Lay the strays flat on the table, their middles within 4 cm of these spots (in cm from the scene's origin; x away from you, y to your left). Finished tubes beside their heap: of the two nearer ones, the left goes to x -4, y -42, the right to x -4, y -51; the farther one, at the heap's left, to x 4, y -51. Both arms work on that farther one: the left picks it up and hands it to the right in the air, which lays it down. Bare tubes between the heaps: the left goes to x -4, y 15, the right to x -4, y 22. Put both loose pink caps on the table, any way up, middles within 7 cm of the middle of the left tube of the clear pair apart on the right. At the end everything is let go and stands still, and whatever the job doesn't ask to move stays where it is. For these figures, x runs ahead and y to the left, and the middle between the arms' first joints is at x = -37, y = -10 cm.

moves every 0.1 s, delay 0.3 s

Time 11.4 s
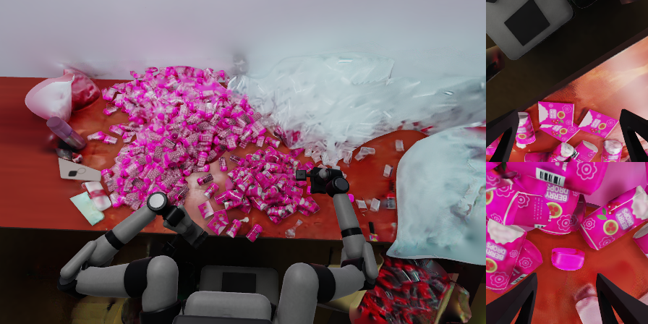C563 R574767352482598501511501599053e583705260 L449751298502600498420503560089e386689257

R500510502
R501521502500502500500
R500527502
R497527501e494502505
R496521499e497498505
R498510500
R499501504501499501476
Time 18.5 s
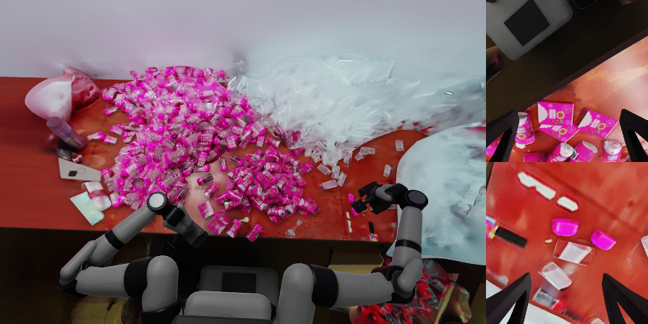C563 R624753329499600500454500589064e594682253 L448751299502600498420502559089e387689257

L507510552503490496500e516506527
L510509554504492496500e519503531
L512509554503494497500e523500534
L513508552503496499500e526497536
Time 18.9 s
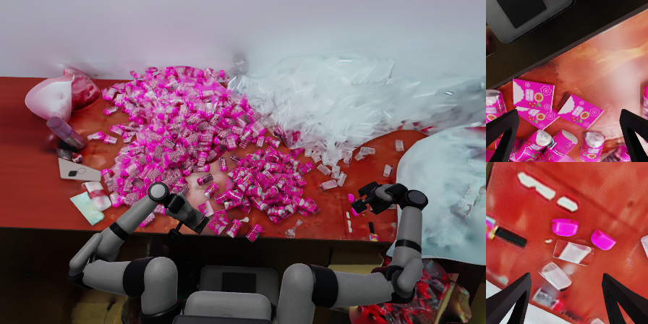C563 R624753329499600500454500589064e594682253 L449756313505600500413505549089e391691264

L514505549504497501500e527493535
L514503544504499502500e527490532
L511501539503501502500e526488528
L509499532503501503500e523488523
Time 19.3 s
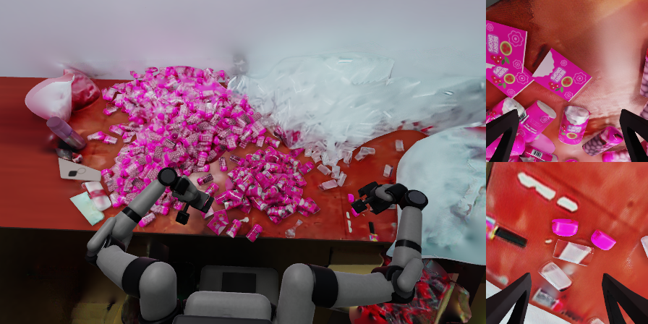C563 R624753329499600500454500589064e594682253 L452761333507600504409505542089e400691276

L507498523503501503500e518490516
L506498514e511494510
L502499506e505498504
hold
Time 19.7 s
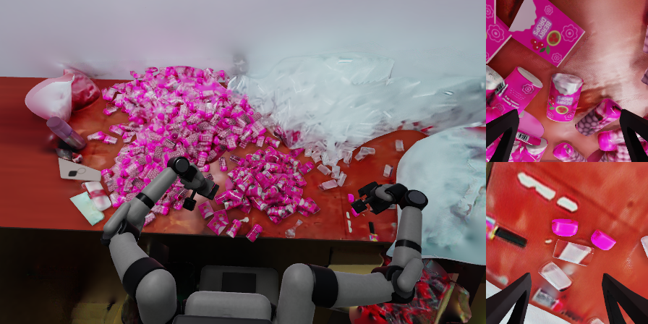C563 R624753329499600500454500589064e594682253 L455763346504600507409501541089e409688285

hold
hold
hold
L501507500500501500471
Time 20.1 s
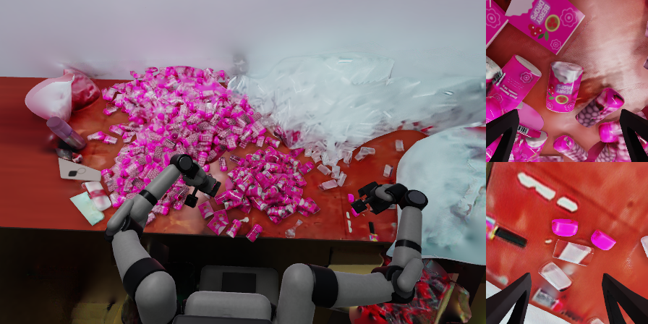C563 R624753329499600500454500589064e594682253 L457762349503600508409499542089e411686287

L501513500500503500471
L503517499499503500484
L503516498499503500500e506503503
L504514500500503499500e505499503
L502513502500503500500
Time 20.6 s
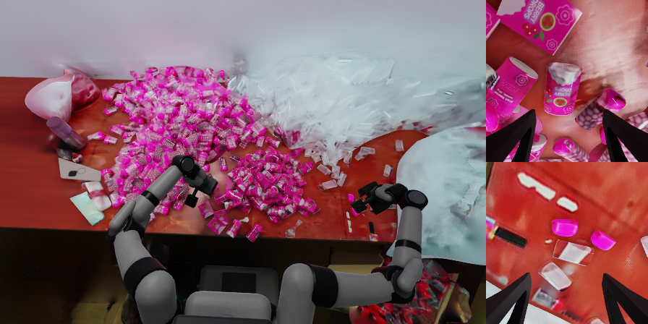C563 R624753329499600500454500589064e594682253 L457765350502600509410498544059e412688287

L502512503500502500500
L503510500500502499500
L502513498
L501514500e504498502
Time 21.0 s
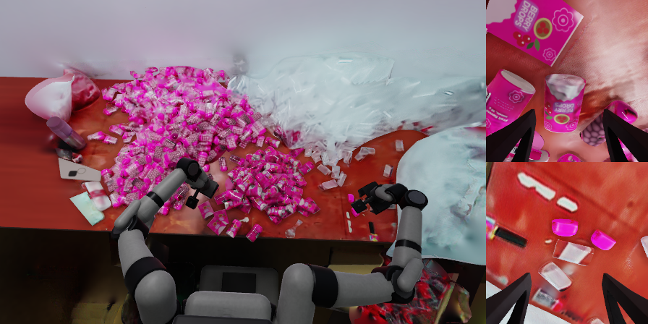C563 R624753329499600500454500589064e594682253 L457771350502600508412498548059e415690288

L502515500e506497503
L501510500
L502508500
L502509499
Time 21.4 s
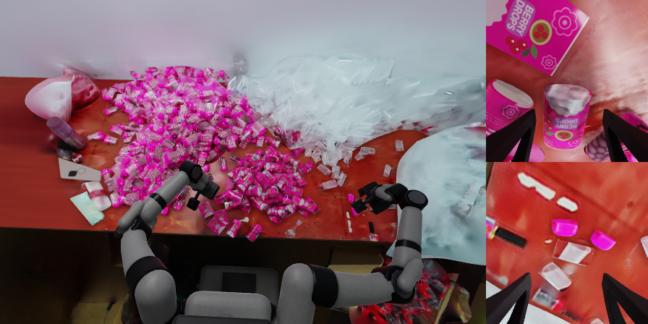C563 R624753329499600500454500589064e594682253 L458776350503600508413499549059e416692288

L501507498500500500472
L501504498500500500472
L501502499500500500484
L501501499500500500489
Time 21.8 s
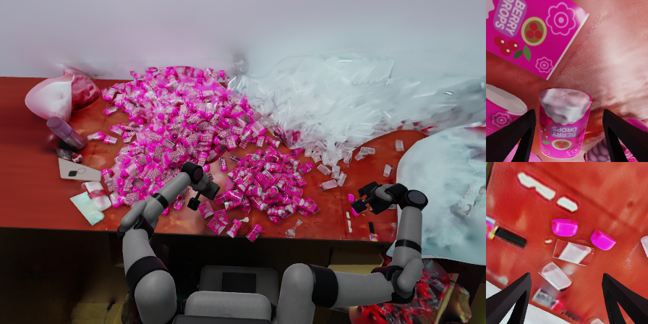C563 R624753329499600500454500589064e594682253 L458779350503600509413499549053e417692289

L501501499500500500489
L501501499500500500489
L500495499
L500489499
L502484499
L498482500
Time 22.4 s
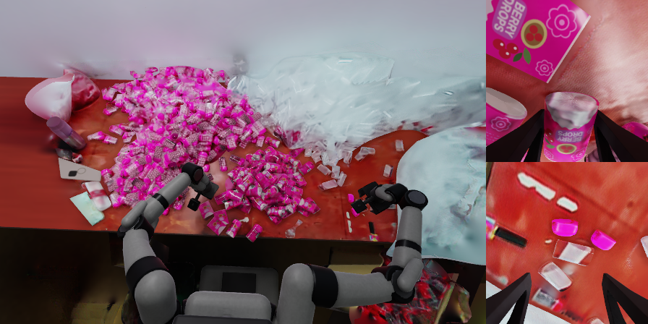C563 R624753329499600500454500589064e594682253 L458779350503600509413498549042e417692289

L497481501e497482502
L498482501e497481502
L498481503
L496481503
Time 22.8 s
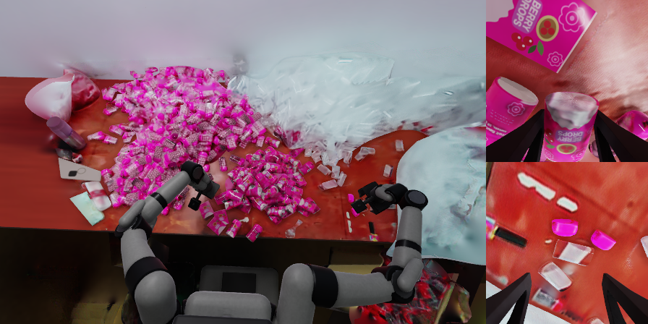C563 R624753329499600500454500589064e594682253 L459776350503600509413499549042e417690289

L496482501
L499482500
L499488500
L498494500e500492501
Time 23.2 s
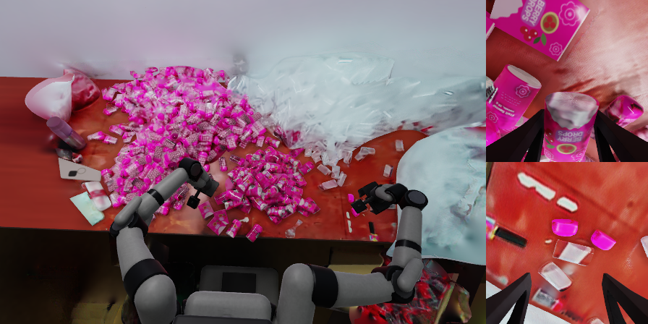C563 R624753329499600500454500589064e594682253 L459769350504600509413499549042e415684289

L498497499
L499497500
L499496502
L498497501
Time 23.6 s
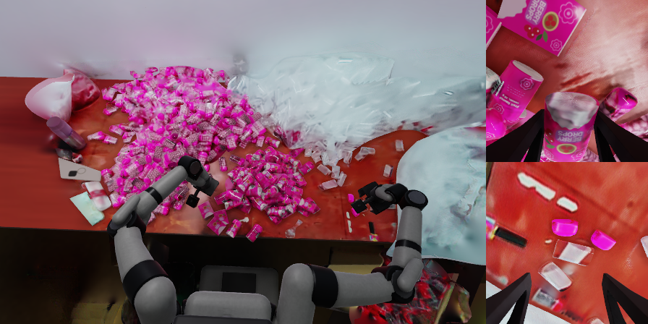C563 R624753329499600500454500589064e594682253 L459766349503600509413498550042e415682289

L498498501
L499499500
L500499500
hold
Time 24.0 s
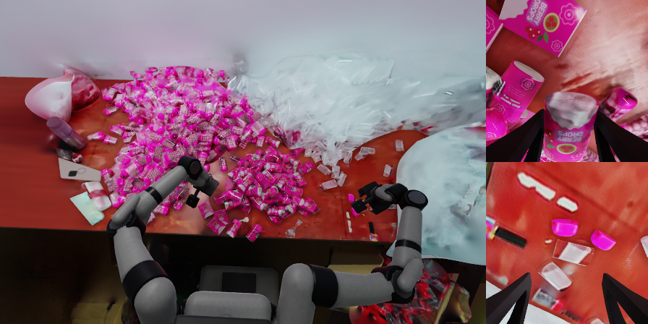C563 R624753329499600500454500589064e594682253 L459765350503600509413498550042e415681289

hold
hold
hold
L502500499499500499490e500500500
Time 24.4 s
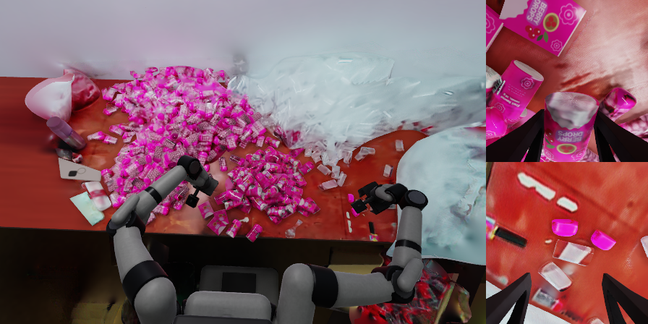C563 R624753329499600500454500589064e594682253 L459765350503600508413499550042e415681289

L508498497499500497490e500499500
L517496495499500494490e500497500
L527491492498499490490e499495500
L535488487497499488490e499494499
L541485485496499486490e499492499
L544481482495499484490e500491499
